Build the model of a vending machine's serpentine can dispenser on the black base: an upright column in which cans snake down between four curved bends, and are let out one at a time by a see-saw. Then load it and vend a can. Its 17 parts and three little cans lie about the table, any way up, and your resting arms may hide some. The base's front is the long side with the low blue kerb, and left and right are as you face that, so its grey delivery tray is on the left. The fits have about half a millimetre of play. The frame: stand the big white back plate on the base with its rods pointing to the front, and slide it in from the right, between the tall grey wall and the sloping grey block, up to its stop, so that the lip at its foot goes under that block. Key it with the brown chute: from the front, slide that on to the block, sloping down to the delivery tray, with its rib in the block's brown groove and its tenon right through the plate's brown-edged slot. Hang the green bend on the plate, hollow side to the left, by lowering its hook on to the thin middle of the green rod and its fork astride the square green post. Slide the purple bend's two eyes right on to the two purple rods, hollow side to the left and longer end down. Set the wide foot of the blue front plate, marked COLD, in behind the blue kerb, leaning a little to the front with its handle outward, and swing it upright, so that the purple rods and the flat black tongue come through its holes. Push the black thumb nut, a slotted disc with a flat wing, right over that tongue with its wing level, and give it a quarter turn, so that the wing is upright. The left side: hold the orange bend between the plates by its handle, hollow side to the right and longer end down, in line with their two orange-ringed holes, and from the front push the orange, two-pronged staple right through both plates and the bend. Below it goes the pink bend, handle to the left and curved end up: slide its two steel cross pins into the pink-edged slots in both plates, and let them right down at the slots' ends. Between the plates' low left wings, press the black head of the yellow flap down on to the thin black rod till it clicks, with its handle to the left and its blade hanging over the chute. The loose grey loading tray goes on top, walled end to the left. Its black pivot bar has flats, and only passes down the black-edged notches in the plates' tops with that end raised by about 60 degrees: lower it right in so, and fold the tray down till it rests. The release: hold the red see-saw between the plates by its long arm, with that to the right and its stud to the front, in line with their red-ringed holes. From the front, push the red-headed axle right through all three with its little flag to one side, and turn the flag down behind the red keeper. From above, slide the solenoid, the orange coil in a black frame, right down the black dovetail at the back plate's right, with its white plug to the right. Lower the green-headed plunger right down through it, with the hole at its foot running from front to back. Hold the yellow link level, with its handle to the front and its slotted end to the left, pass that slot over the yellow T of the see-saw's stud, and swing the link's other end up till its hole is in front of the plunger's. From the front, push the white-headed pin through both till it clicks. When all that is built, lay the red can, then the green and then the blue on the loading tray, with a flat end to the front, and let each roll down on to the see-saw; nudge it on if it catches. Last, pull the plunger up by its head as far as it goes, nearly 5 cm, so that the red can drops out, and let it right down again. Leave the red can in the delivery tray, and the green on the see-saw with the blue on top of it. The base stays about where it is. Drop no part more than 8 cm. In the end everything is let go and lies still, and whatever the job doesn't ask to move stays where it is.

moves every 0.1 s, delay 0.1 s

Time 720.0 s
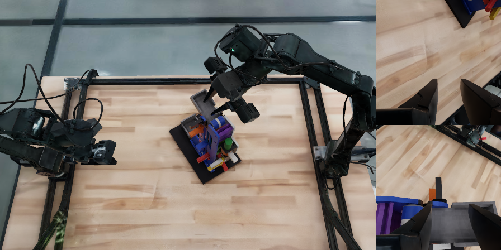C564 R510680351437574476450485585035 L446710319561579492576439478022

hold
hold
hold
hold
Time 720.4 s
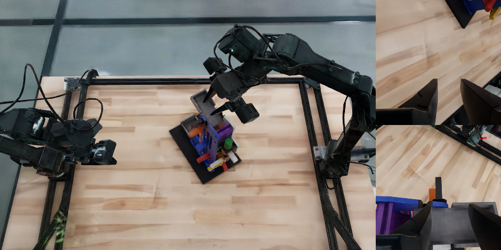C564 R510681351437574476450485585035 L446710319561579492576439478022

hold
R502495493507498501500
R504491486515497501500
R506487483519496501500
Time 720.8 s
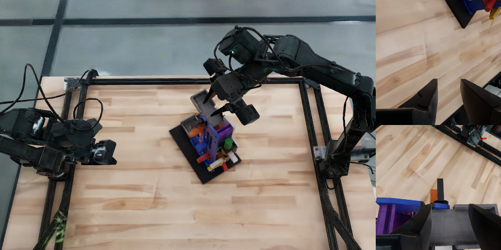C564 R510679349437575479449481584035 L446710319561579492576439478022

R507486484519496502500
R509485485518496502500
R510486487518497502500
R510487487519497502500
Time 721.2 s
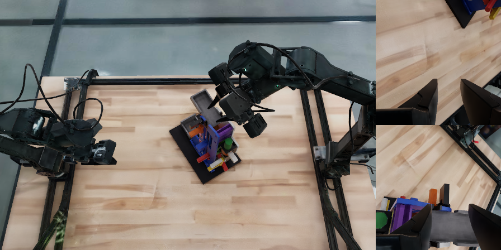C564 R513673343436577495445459573035 L446710319561579492576439478022

R510488488519497501500
R510492490519496500500
R511494491519496499500
R510500492518496497500
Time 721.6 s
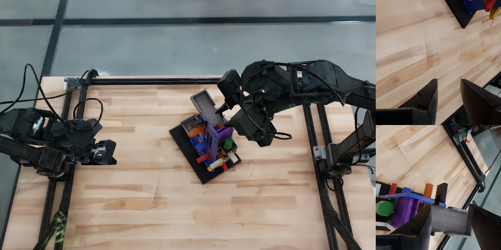C564 R517668338435575511442441556035 L446710319561579492576439478022

R508504493518496495500
R507509494517495493500
R507512494517495492500
R506515495517495491500
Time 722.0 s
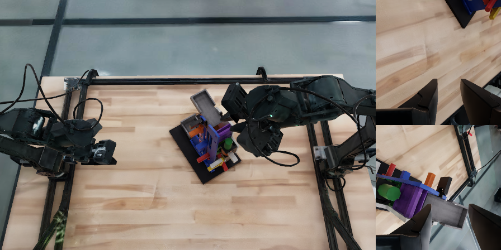C564 R520669335439575525434434536035 L446710319561579492576439478022

R505516496517495491500
R504516496516495490500
R505515497515495490500
R505515497515494490500
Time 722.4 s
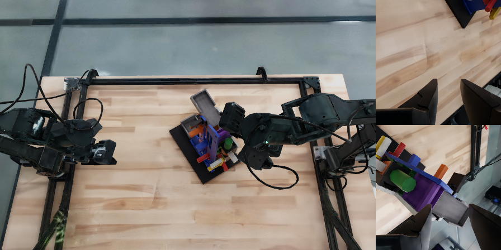C564 R522675332446575538424437516035 L446710319561579492576439478022

R505514496515494490500
R504514496516494490500
R505513497516494490500
R504512497515494491500
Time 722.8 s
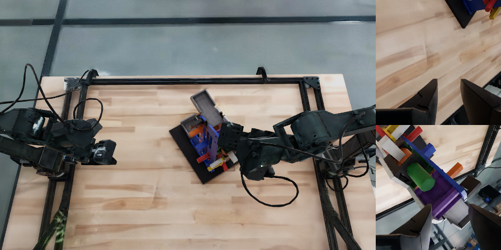C564 R523680330452572549416446496035 L446710319561579492576439478022

R504512496515493490500
R504512496515493490500
R504511496515493490500
R504510497515493491500
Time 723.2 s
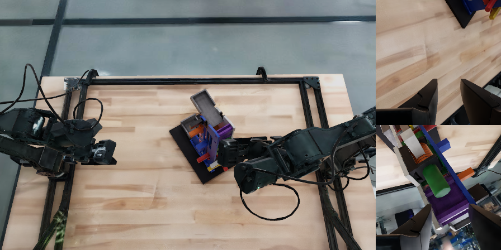C564 R524685328456567559411461478035 L446710319561579492576439478022

R504509496516493490500
R504508496516493490500
R504507496515493491500
R502505497509496495500
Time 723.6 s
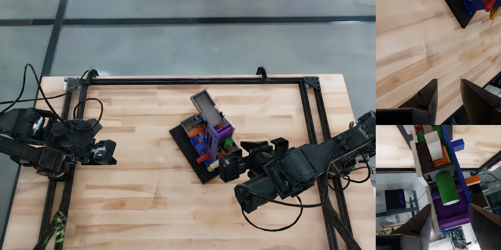C564 R526688326458559569410479462035 L446710319561579492576439478022

R502504498508496495500
R502504497509495494500
R502504497510495494500
R500504500508497496500
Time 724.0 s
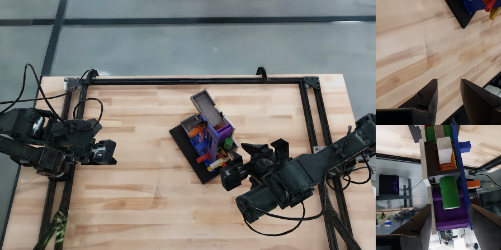C564 R526690324457553573411491454035 L446710319561579492576439478022

R499504502506498497500
R498505502505497497500
R499504502504497497500
R500502501502499498500
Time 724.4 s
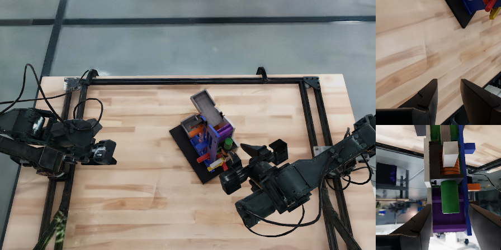C564 R526692324456549575413499450035 L446710319561579492576439478022

hold
hold
hold
hold
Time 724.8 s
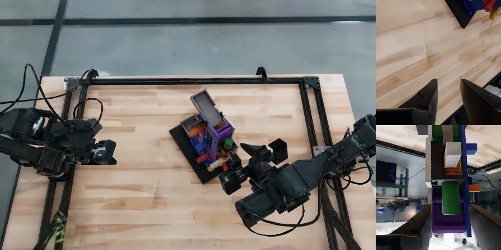C564 R526692325457549576413500450035 L446710319561579492576439478022

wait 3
R496503504
R493506509501500500500
R493506509
R495504506501500500500
R496503505
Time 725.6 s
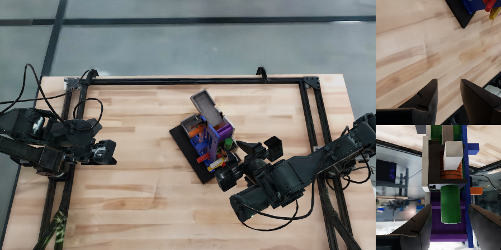C564 R524694327457548576413501450035 L446710319561579492576439478022

R497503505501501500500
R497502504
R497503504
R497503504
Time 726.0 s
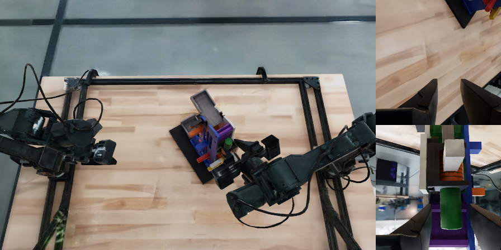C564 R522695329457547577413501451035 L446710319561579492576439478022

R497503504501500499500
R498502503
R499501501501500500465
R500500500500500500465
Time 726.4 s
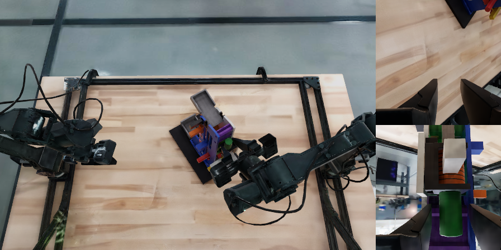C564 R521696330458547577413502451028 L446710319561579492576439478022

R500500500500500500478
R500500500500500500480
R500500500500500500480
R500500500500500500480
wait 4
R500498500
R500496500
R500495500
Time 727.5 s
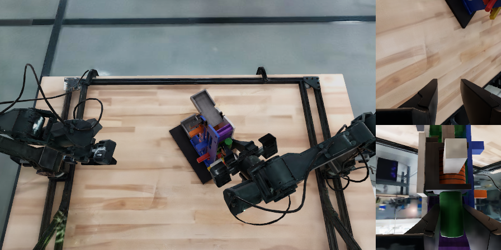C564 R521696330458547577413502451020 L446710319561579492576439478022

R500495500
R500494500
R500493500
R500493500
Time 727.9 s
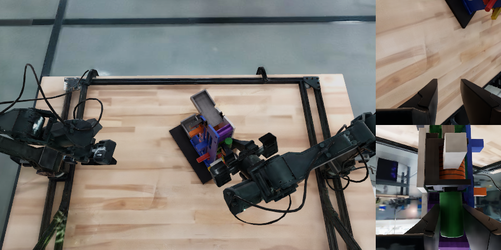C564 R521695330458548577413502451020 L446710319561579492576439478022

R500493500
R500494500
R500494500
R500493500
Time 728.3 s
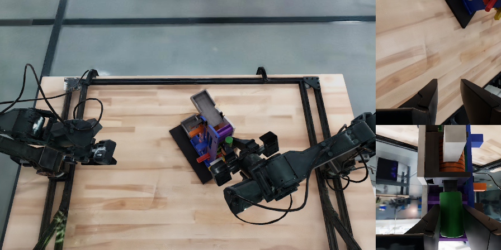C564 R521692330458547577413502451020 L446710319561579492576439478022

R500494500
R500494500
R500494500
R500493500
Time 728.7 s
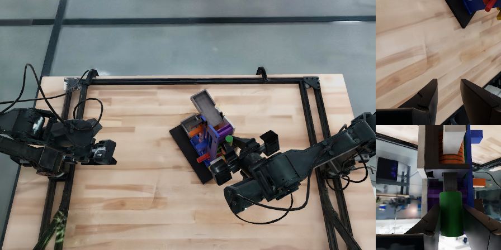C564 R521691330458547577413502451020 L446710319561579492576439478022

R500495500
R500494501
R500494500
R500493500
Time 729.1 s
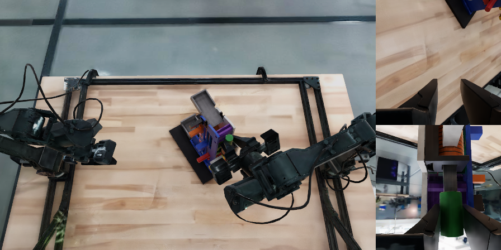C564 R521689330458547577413502451020 L446710319561579492576439478022

R501494500
R501494501
R500493500
R500493500
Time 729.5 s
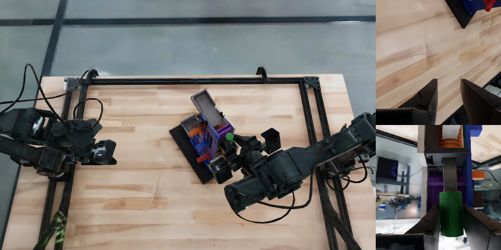C564 R521687330458547577413502451020 L446710319561579492576439478022

R500495500
R500495500
R500493500
R501493500
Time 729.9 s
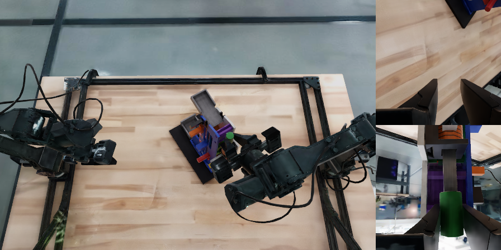C564 R521685330458547577413502451020 L446710319561579492576439478022

R500495500
R500496500
R500500500
hold
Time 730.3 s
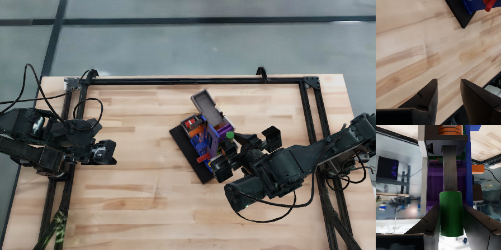C564 R521685330458548577413503451020 L446710319561579492576439478022

hold
hold
hold
hold
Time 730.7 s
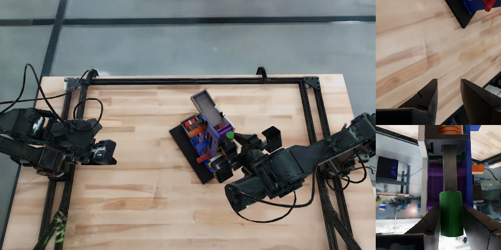C564 R521685330458547577413502451020 L446710319561579492576439478022

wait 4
R500502500
R500504499
R500505500
R500504500
R500505500
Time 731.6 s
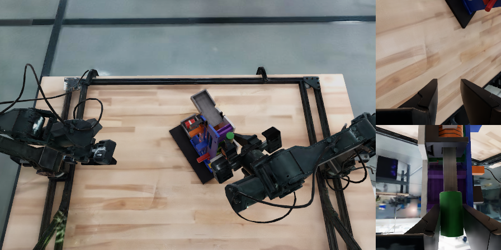C564 R521686330458547577413502451020 L446710319561579492576439478022

R500506500
R500506500
R500504500
R500504500
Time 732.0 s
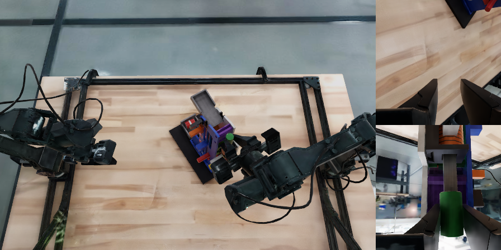C564 R521687330458547577413502451020 L446710319561579492576439478022

R500505500
R500507500
R500505500
R500504500
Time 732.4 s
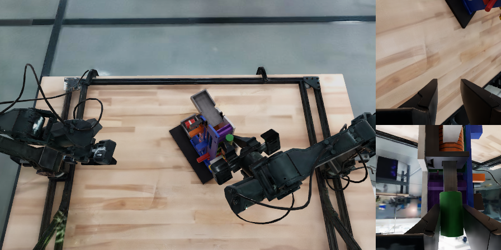C564 R521689330458547577413502451020 L446710319561579492576439478022

R500505500
R500506500
R500505500
R500504500
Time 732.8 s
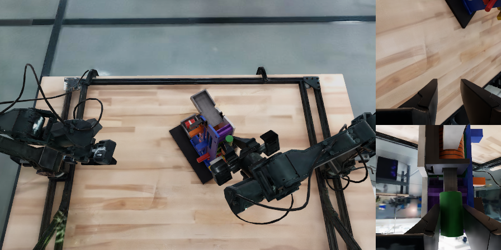C564 R521691330458547577413502451020 L446710319561579492576439478022

R500505500
R500506500
R500505500
R500504500
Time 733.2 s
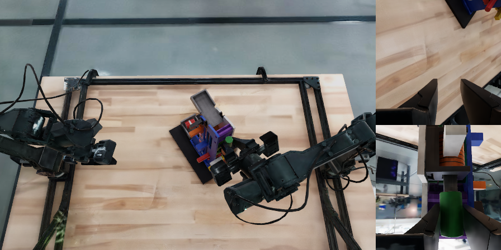C564 R521692330458547577413502451020 L446710319561579492576439478022

R500505500
R500506500
R500505500
R500505500
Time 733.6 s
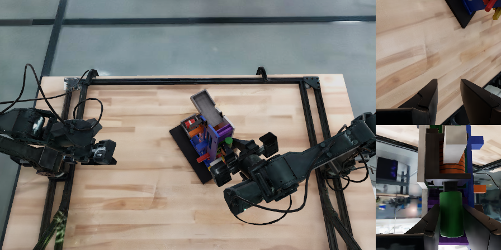C564 R521694330458547577413502451020 L446710319561579492576439478022

R500505500
R500506500
R500506500
R500503500
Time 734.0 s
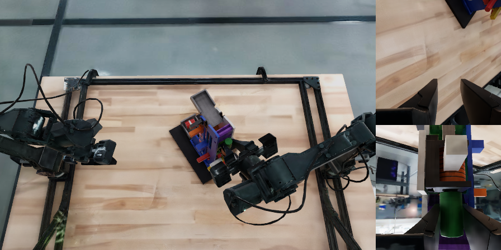C564 R521696330458547577413502451020 L446710319561579492576439478022

hold
hold
hold
R500501500500500500516
R500501500500500500516
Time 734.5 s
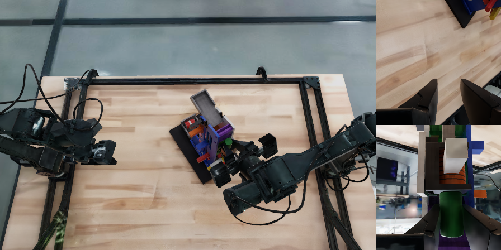C564 R521696330458547577413502451020 L446710319561579492576439478022

R500501500500500499514
hold
hold
hold
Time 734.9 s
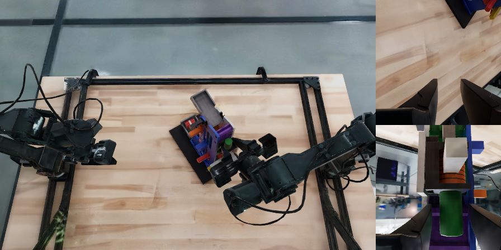C564 R521696330458547577413502451034 L446710319561579492576439478022

hold
R504496494
R507492489
R513490483498500500500
R516488481496501500500
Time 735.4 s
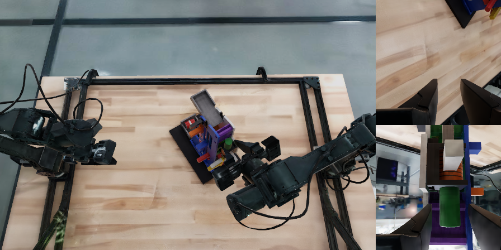C564 R523694327458547577413502451034 L446710319561579492576439478022

R519497491489502501500
R521506501484503501500
R520511505482503501500
R520511504482503501500
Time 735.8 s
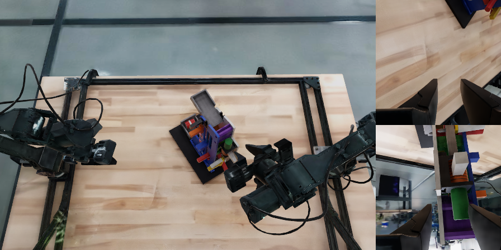C564 R531693325459559570411494454034 L446710319561579492576439478022

R520512502481502501500
R519511500481502502500
R519511498482501502500
R518511497482500503500
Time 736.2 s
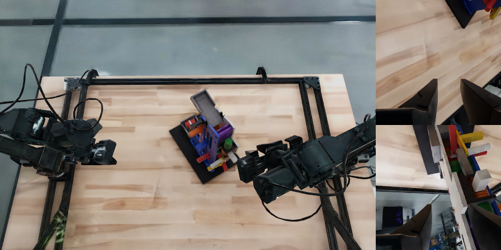C564 R539698326461574554410481460034 L446710319561579492576439478022

R518511496482500503500
R517510494482500503500
R517509492482499503500
R516508491482498504500
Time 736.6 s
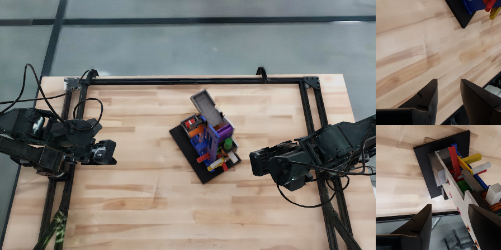C564 R546702325457584535411469467034 L446710319561579492576439478022

R515508489482497505500
R515507488482497505500
R513506488484497505500
R511504489486497504500
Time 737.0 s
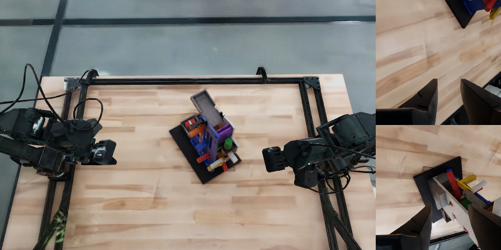C564 R552705321451586512414455474034 L446710319561579492576439478022

R509503491489497504500
R505502495494498502500
R503501496495498502500
R504501496495499502500
